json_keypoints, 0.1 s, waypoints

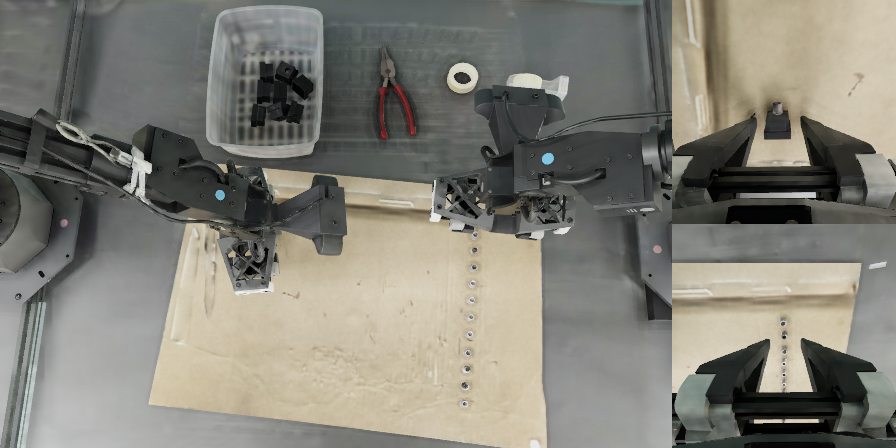R 15 -166 72, 3 1 -100, -7 -100 -1, 27. L -11 124 16, 0 0 -100, -99 -12 0, 43. Camera -168 -18 788, 24 5 -97, 4 -100 -4
{"right": {"points": [11.3, -167.3, 191.7, 16.7, -143.0, 72.0, 13.2, -189.7, 71.5]}, "left": {"points": [-10.9, 123.7, 136.1, -41.9, 120.0, 16.1, 20.3, 127.6, 16.1]}}

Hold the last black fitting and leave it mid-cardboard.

{"right": {"points": [11.2, -167.7, 191.5, 16.6, -143.1, 71.8, 13.1, -190.5, 71.3]}, "left": {"points": [-11.1, 124.5, 136.1, -20.7, 122.6, 16.1, -0.9, 125.0, 16.1]}}
